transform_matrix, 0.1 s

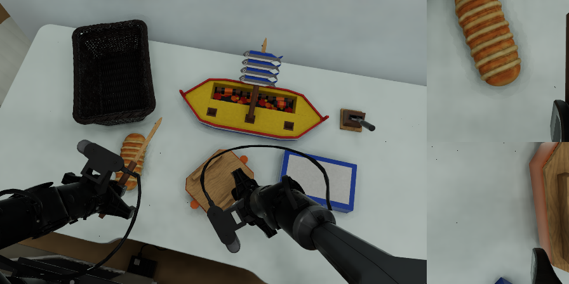R 271 -51 103, 19 16 -97, 70 67 25, 31. L 226 209 161, 42 -11 -90, -25 -97 1, 14. Camera 116 -16 823, 36 8 -93, 23 -97 0
right matrix: -0.684 0.703 0.193 0.271 0.729 0.665 0.161 -0.051 -0.016 0.251 -0.968 0.103; gripper: 0.031
left matrix: 0.873 -0.250 0.418 0.226 -0.223 -0.968 -0.114 0.209 0.433 0.006 -0.901 0.161; gripper: 0.014

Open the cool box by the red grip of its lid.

right matrix: -0.550 0.773 0.315 0.270 0.835 0.499 0.232 -0.074 0.022 0.391 -0.920 0.105; gripper: 0.032
left matrix: 0.873 -0.251 0.418 0.226 -0.224 -0.968 -0.114 0.209 0.433 0.005 -0.901 0.161; gripper: 0.000
